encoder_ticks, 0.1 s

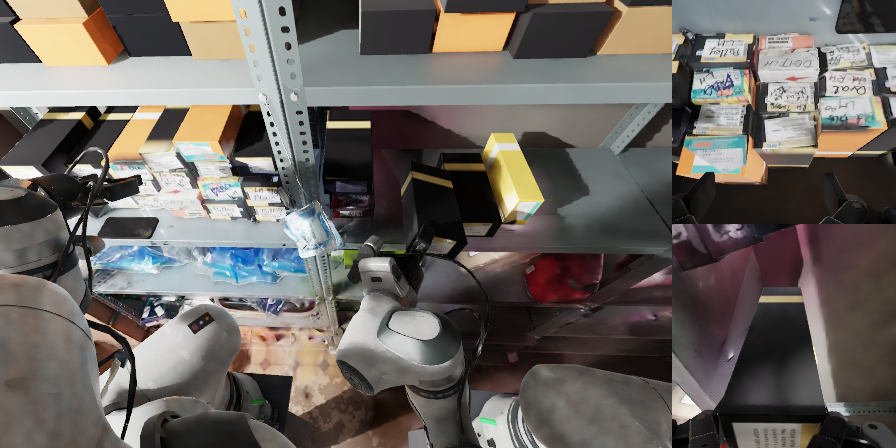R joints -8 -65 89 -167 -22 150 35, 341 -101 132, 89 -39 -24, 14 -27 95, 66. L joints 50 -56 -2 -168 -67 134 -92, 350 520 278, 84 -1 -54, 0 100 0, 89. Camera -46 39 711, 58 7 -81, 8 -100 -4
1956,1314,3059,147,1800,3750,2448,66,2617,1406,2025,136,1285,3577,1005,89

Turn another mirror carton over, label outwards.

1814,1219,3292,227,1786,3763,2551,26,2617,1406,2025,136,1285,3577,1005,89
